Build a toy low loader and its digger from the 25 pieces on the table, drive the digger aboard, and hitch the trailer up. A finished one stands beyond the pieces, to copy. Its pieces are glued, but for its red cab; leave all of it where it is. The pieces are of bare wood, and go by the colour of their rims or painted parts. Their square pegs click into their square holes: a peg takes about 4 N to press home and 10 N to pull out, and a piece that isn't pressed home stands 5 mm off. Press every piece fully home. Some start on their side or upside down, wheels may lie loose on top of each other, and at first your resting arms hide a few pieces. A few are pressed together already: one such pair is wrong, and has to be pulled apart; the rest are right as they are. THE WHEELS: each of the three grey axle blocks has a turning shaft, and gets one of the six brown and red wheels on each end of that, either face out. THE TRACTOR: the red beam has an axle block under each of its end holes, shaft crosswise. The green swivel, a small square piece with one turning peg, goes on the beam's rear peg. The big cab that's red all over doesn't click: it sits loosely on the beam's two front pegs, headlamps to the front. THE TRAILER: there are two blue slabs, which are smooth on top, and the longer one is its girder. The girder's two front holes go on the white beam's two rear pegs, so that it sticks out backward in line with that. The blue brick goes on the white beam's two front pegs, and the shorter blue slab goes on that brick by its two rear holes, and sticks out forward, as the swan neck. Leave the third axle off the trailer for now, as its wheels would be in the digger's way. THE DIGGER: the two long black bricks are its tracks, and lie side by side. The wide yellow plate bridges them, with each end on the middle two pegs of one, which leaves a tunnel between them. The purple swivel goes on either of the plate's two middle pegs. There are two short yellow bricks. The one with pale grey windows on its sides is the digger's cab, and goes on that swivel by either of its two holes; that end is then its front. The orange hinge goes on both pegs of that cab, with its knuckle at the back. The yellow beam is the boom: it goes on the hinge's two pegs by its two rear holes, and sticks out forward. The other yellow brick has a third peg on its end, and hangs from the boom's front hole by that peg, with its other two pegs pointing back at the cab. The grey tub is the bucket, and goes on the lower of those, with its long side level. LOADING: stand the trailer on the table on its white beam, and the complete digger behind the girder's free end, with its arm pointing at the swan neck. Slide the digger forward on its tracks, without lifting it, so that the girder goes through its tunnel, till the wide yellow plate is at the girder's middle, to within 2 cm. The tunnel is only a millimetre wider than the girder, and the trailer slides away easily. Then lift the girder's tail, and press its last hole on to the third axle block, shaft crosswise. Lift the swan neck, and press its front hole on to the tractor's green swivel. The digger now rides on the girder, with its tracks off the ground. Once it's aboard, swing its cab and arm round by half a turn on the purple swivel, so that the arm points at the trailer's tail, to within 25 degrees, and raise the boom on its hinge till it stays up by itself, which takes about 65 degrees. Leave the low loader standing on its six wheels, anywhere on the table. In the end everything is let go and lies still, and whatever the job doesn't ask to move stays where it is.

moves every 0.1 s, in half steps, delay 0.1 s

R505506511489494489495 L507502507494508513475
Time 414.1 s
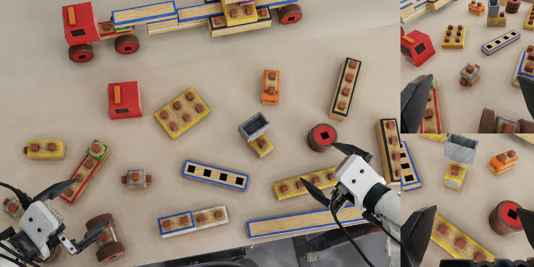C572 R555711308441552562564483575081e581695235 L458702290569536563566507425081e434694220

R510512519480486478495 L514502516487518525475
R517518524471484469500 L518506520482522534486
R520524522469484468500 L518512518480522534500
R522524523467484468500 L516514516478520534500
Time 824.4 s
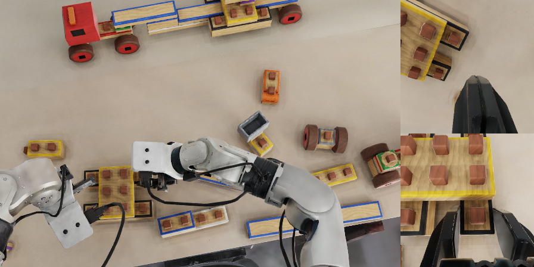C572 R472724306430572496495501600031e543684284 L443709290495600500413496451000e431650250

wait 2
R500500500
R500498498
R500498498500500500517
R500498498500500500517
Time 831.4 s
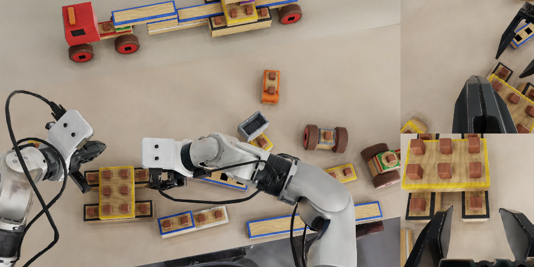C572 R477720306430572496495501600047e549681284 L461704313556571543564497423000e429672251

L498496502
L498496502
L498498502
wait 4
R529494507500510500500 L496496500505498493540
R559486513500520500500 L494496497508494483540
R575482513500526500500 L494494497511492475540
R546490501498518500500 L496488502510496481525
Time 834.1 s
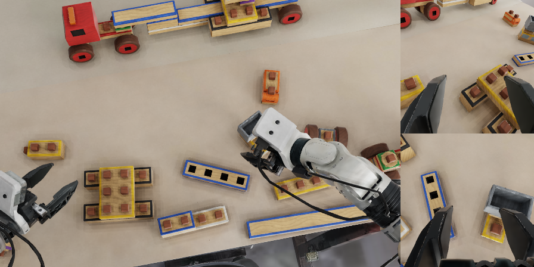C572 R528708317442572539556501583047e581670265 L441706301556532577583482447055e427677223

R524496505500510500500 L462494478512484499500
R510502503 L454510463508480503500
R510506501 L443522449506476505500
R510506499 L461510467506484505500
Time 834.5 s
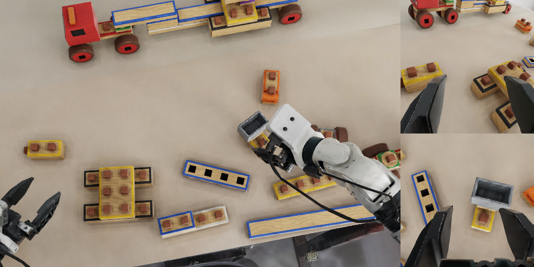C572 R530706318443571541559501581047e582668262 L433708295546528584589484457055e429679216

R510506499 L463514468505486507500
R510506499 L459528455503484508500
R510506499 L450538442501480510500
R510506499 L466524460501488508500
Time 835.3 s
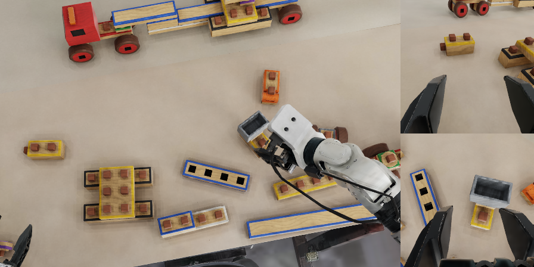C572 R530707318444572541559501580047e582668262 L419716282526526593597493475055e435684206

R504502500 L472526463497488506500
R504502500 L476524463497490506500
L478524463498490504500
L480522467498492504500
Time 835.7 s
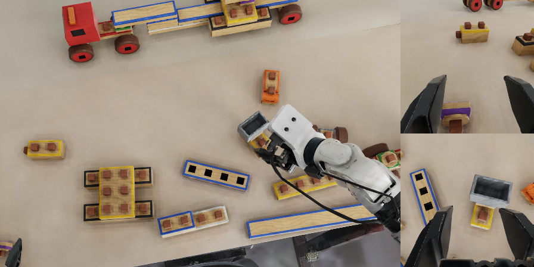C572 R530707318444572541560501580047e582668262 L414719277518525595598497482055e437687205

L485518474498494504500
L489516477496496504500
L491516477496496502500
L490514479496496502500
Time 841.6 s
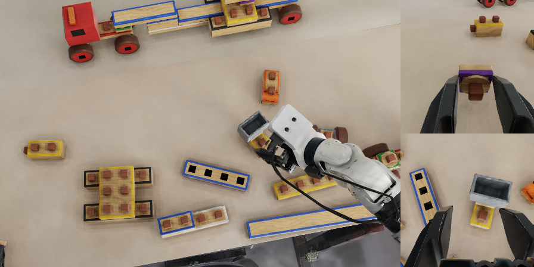C572 R531707318444572541560501580047e582668262 L410720274511527596599500489031e438686203

L524486517498506496490
L547474529499514490490
L564464541500520486490
L547474531501514488490
L547474529501514488490
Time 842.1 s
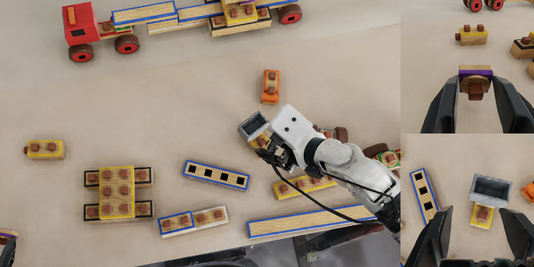C572 R531707318444572541560501580047e582668262 L419715280521527594598493480031e436683203

L552470534502516486490
L564462539502520484490
L545472529501514488490
L545474527501512488490
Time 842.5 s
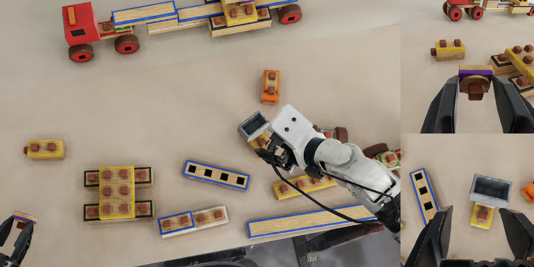C572 R531707318444572541560501580047e582668262 L428710285533524591594486470031e434680205

L551470534499514488490
L564462539500520486490
L547470529501514488490
L545474527501514488490
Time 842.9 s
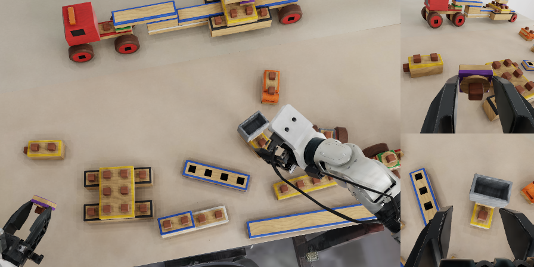C572 R531707318444572541560501580047e582668262 L437705291543522588590479461031e432679208

L555472530501516488490
L568468536500522486490
L550480524499516488490
L552486520497518490490
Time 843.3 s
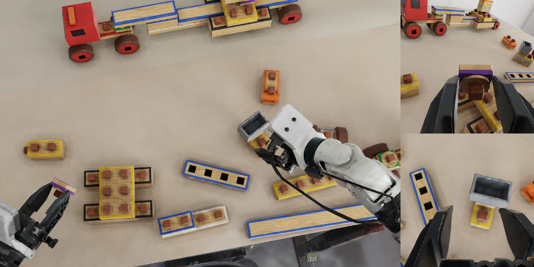C572 R531707318444572541560501580047e582668262 L447699296553518583584474452031e429678214

L562486521497522492490
L576480525497526492490
L551490514497518492490
L553498510495520493490
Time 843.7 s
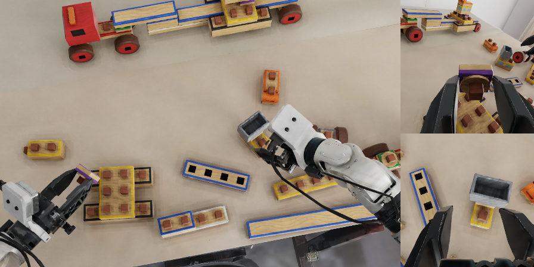C572 R531707318444572541560501580047e582668262 L457696300564516575576470442031e427678220

L565498511496526496490
L575496511496528498490
L578504505494530497490
L582508503492532499490
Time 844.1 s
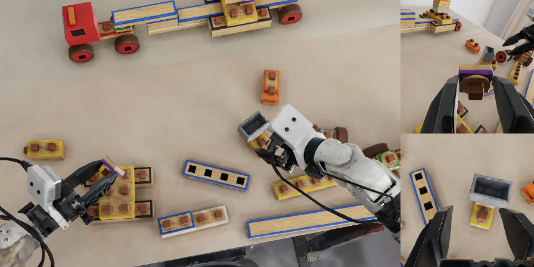C572 R531707318444572541560501580047e582668262 L469694302575515564565468431031e427679228

L574510502494530499490
L575516498492532503490
L577514497493536507490
L563512497495530507490
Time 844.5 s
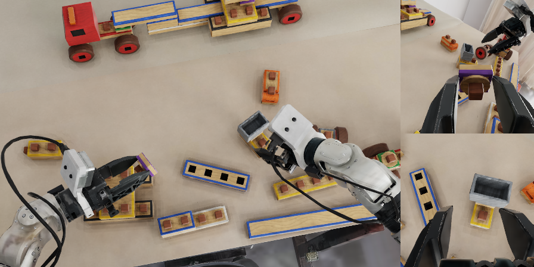C572 R531707318444572541560501580047e582668262 L483693303587516547549467420031e428682237

L559516491493530511490
L566512487494536513490
L570506484496542518490
L563512479495542524490
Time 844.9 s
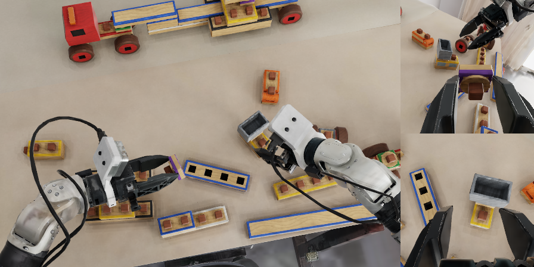C572 R531707318444572541560501580047e582668262 L495694301594522527533467412031e430683248

L553512474495538528490
L546512471497538528490
L536512470497536530490
L529510473498534532490
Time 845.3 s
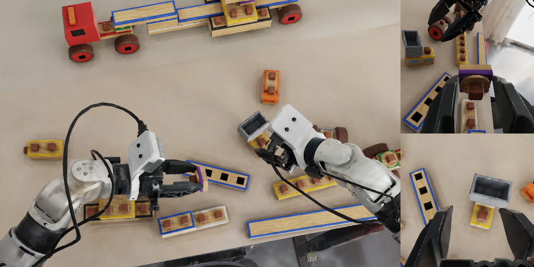C572 R531707318444572541560501580047e582668262 L504696295593537504516469406031e435680259

L517508476500532536490
L508506479502530538490
L496506485501526540490
L489506487503524541490
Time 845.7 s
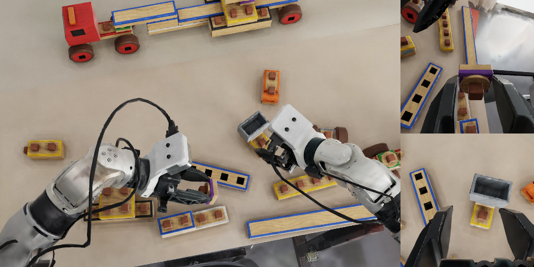C572 R531707318444572541560501580047e582668262 L506696290582556486504471404031e439673267

L479506492505522543490
L473506493505520543490
L464506500507518545490
L460506501507516545490
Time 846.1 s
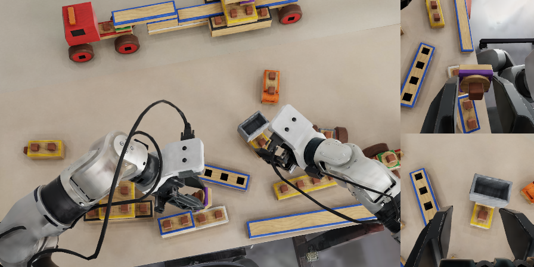C572 R531707318444572541560501580047e582668262 L502697288564574478498473404031e442665270

L453512507509512545490
L449516508511510546490
L442518514513508548490
L436520517515506548490
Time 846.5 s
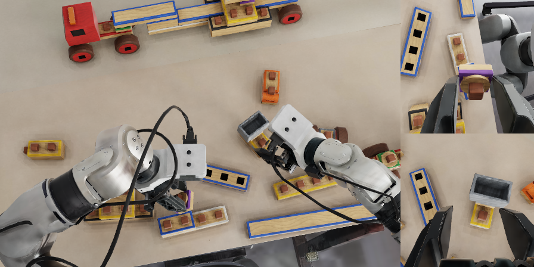C572 R531707318444572541560501580047e582668262 L493700288540588477497476403031e444658271

L429524520517504548490
L427528524517502548490
L424530528519500548490
L422532531519498546490
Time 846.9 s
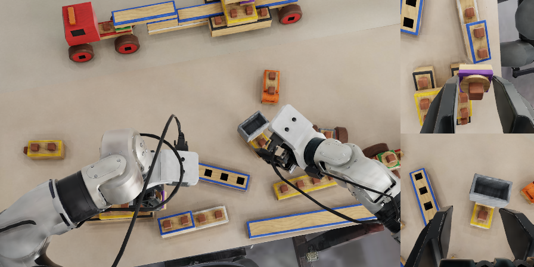C572 R531707318444572541560501580047e582668262 L481705290514597482501482402031e445654271

L447518526515498532490e506478497
L451514527517498530490e508478499
L451516525515498530490
L449518522515498530490
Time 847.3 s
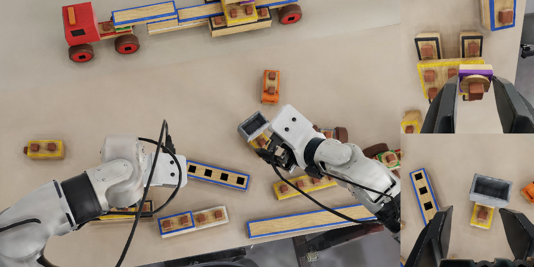C572 R531707318444572541560501580047e582668262 L471710291497599487505487401031e446653271

L465506524514500522490
L471502523512500517490
L473502523512500517490
L473502523512500517490
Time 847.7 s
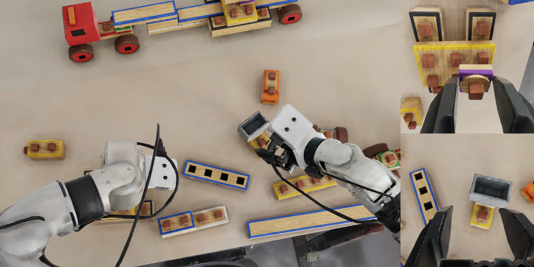C572 R531707318444572541560501580047e582668262 L465713293486599490507491401031e446653271

L475500521512500515490
L479500522511500513490
L481498522511502513490
L481498522511500513490
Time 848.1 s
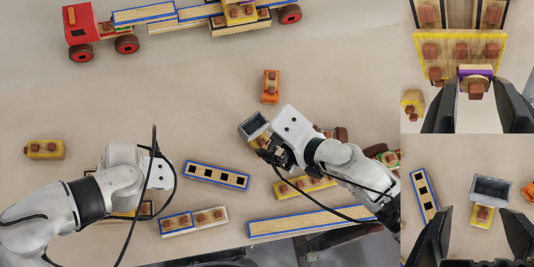C572 R531707318444572541560501580047e582668262 L462715293480598491507493401031e446654271

L479496522511500513490
L484494520511500511490
L490492519509500507490
L494490517509502505490
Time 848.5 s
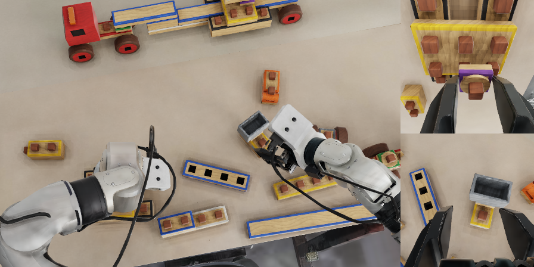C572 R531707318444572541560501580047e582668262 L460716294476597493508495401031e447654272

L496490518507502505490
L496490518507502505490
L496490518507502505490
L496488518507500505490
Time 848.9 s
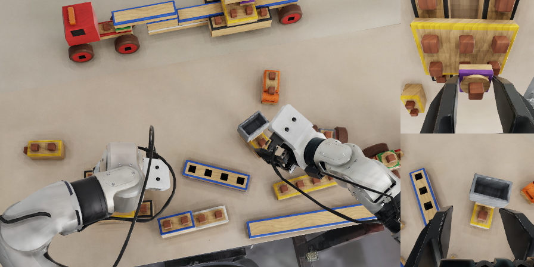C572 R531707318444572541560501580047e582668262 L460716294476597493508495400031e447654272

L498488518507500505490
L496488518508500503490
L496488518510502503490
L496488518508502503490
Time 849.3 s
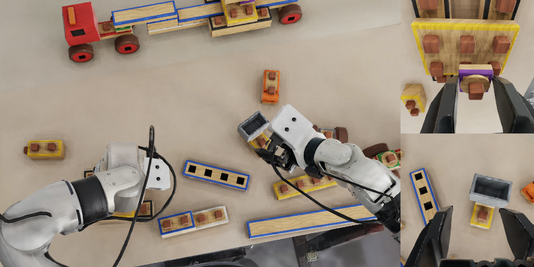C572 R531707318444572541560501580047e582668262 L460716294476597493509495401031e447654272

L498488516508502503490
L498488518508502503490
L498488518507500505490
L498488518507500505490
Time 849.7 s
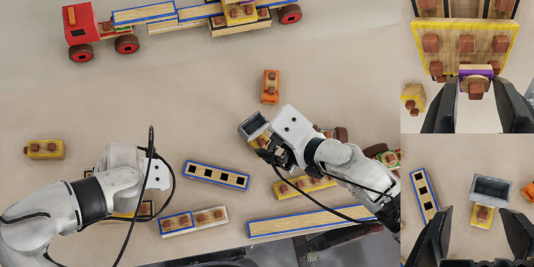C572 R531707318444572541560501580047e582668262 L460716294476597493508495400031e447654272

L498488518509500505490
L496488518510500503490
L498488516508502503490
L498488516508502503490
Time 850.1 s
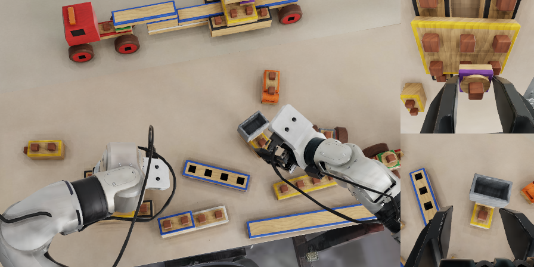C572 R531707318444572541560501580047e582668262 L460716294475597493509495401031e447654272

L500486522512506503490
L499484530518508504490
L499484530518506504490
L499486526514504504490
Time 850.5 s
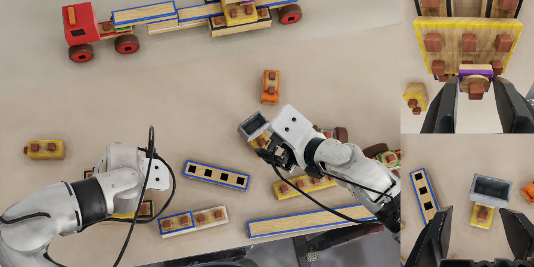C572 R531707318444572541560501580047e582668262 L460716295475597496506498400031e446654272

L500488522512502503490
L500488520510502503490
L500488518510502503490
L500486518510504503490
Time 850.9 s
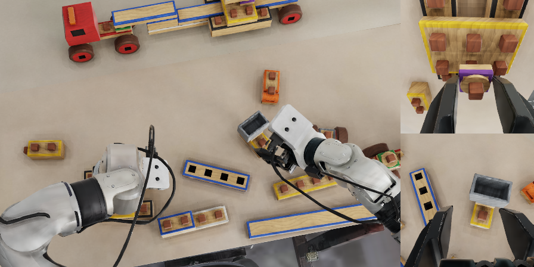C572 R531707318444572541560501580047e582668262 L459716296475597497507499400031e446654272

L500486518510504503490
L500486520510502503490
L500486520510502503490
L500486520510502503490
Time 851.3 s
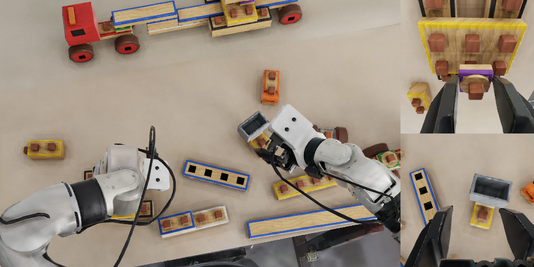C572 R531707318444572541560501580047e582668262 L460716295475597498506499400031e446654272

L500486520508502503490
L500486520508502503490
L500486520510502503490
L498486520509502505490
L498486518509502505490
L498486518508502503490
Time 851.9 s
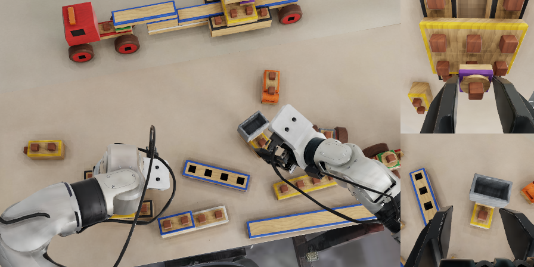C572 R531707318444572541560501580047e582668262 L460716296475597498506499400031e446654272

L498486518508502503490
L498486518508502503490
L498486520510500503490
L498488520510500503490
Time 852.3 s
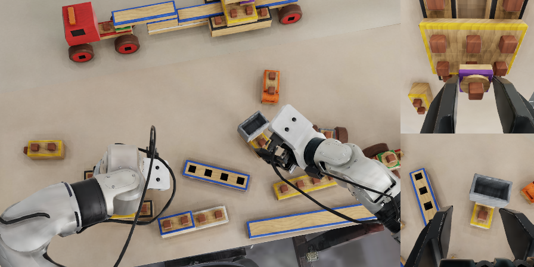C572 R531707318444572541560501580047e582668262 L460716296475597498506499400031e446654272

L498488520510500503490
L498488522510502503490
L500488522510502503490
L500488522510502503490
L498488520508502503490
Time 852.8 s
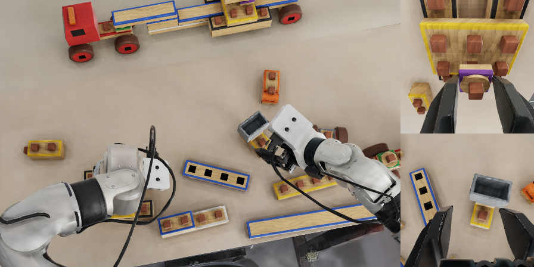C572 R531707318444572541560501580047e582668262 L460717296475597498506499400031e446654272

L498488520508502503490
L498488520508502503490
L498486518507500505490
L498486518507500505490
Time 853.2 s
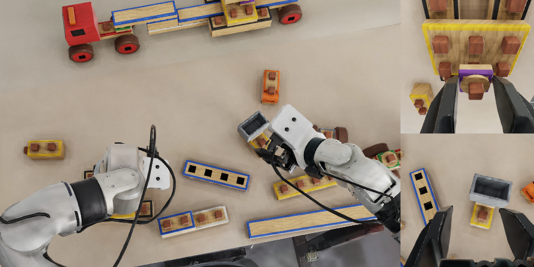C572 R531707318444572541560501580047e582668262 L460717296475597498505500400031e446654272

L496488518509500505490
L496486518510500503490
L498486518508502503490
L498488518508502503490
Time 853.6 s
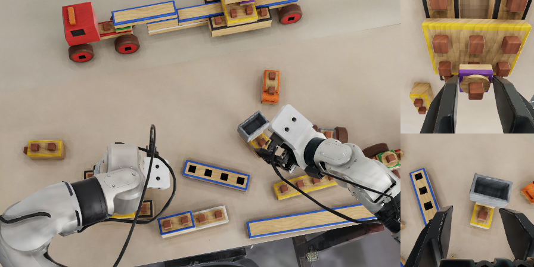C572 R531707318444572541560501580047e582668262 L460716296475597498506500400031e446654272

L498488518508502503490
L498488518508500503490
L498486518508500503490
L498490518508500503490
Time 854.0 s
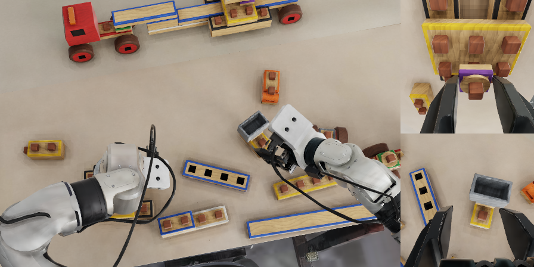C572 R531707318444572541560501580047e582668262 L460717296475597498506500400031e446655272

L498492518507502505490
L498492518508502503490
L498492518510502503490
L498492518510502503490
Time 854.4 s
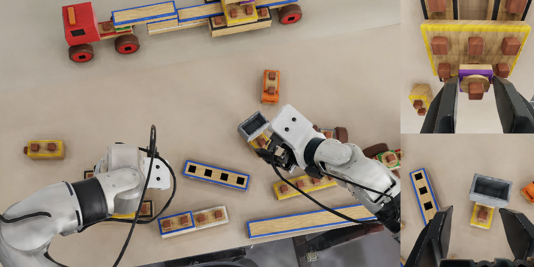C572 R531707318444572541560501580047e582668262 L460717296475597498505499400031e446655272

L500490518508502503490
L500488518508500503490
L498488518508500503490
L498488518508502503490
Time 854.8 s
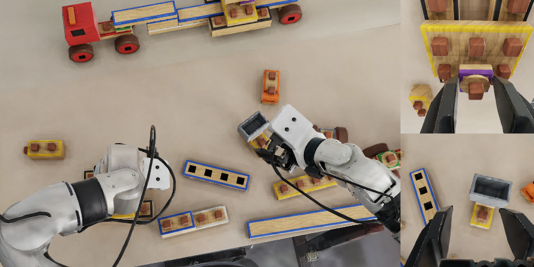C572 R531707318444572541560501580047e582668262 L460718296475597498505500400031e446655272

L498486518508502503490
L498486518508502503490
L498486518509500505490
L498486518509500505490
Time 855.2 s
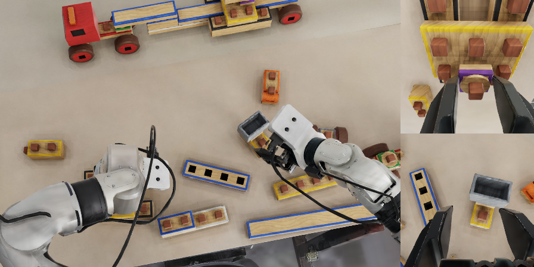C572 R531707318444572541560501580047e582668262 L460718296475597498505499400031e446655272

L498486518508500503490
L500486518508502503490
L500488518508502503490
L498486518510502503490
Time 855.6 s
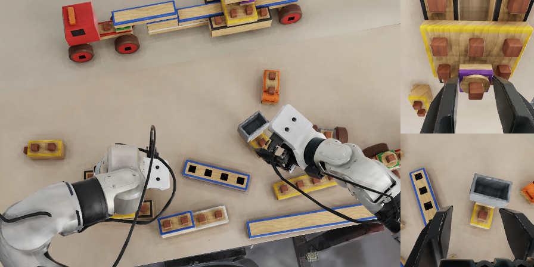C572 R531707318444572541560501580047e582668262 L460718296475597498506500400031e446655272

L498486518508502503490
L500492516508502503490
L500498514506502503490
L499500512506502503490
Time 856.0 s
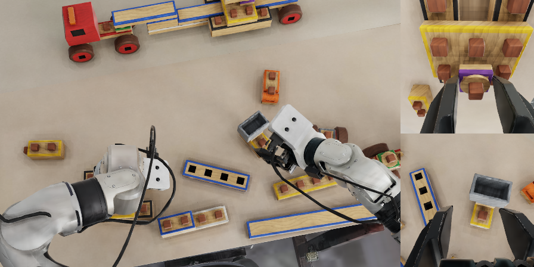C572 R531707318444572541560501580047e582668262 L460718296475597498505500400031e446656272

L501498512506502503490
L501500510
L501500510
L499500508504502502490
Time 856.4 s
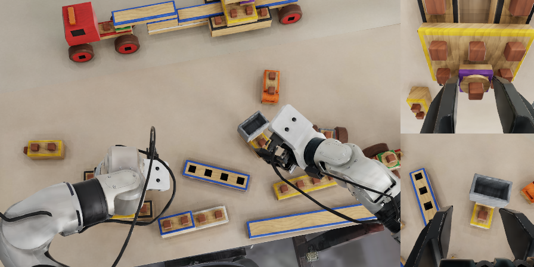C572 R531707318444572541560501580047e582668262 L460720296475597498506500400031e446656272

L499500508
L501500508
L499498508
L499498508
